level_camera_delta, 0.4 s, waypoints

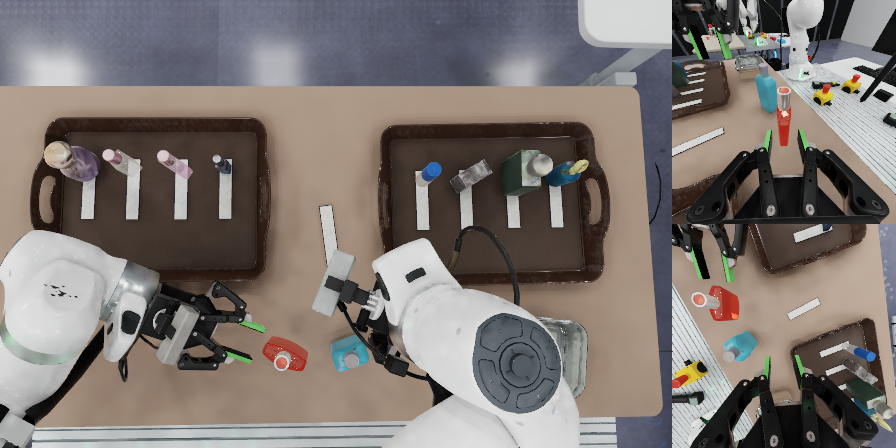R 80 691 -43, -23 97 8, 34 0 94, 42. L -114 773 -108, 84 40 -37, -41 1 -91, 46. Camera 854, 3 99 10, 100 -3 0

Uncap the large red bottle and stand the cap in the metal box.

R451499470497497491501 L501499501500500500500
